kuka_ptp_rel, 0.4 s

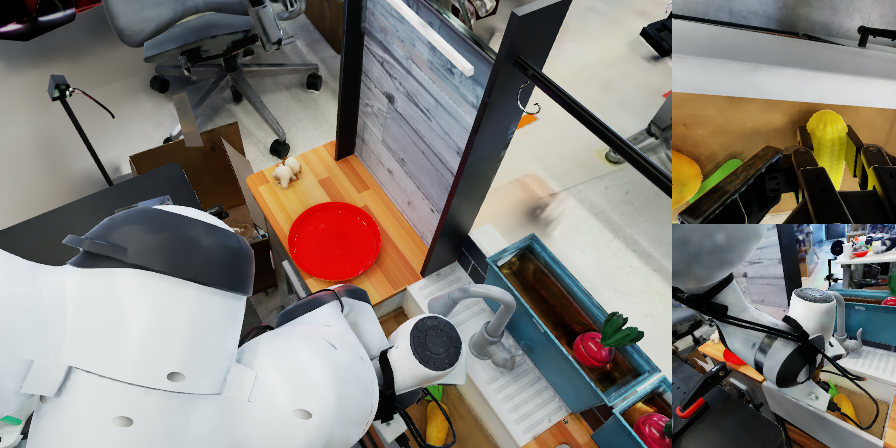R joints -50 75 24 -98 -40 161 -15, 522 -161 38, 4 23 -97, -21 95 22, 27. Camera 295 -386 972, 26 50 -83, 89 -46 0

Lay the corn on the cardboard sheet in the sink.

PTP_REL {A1 0.03, A2 0.08, A3 0.00, A4 0.17, A5 0.27, A6 -0.29, A7 -0.20}
GRIP(46.3)
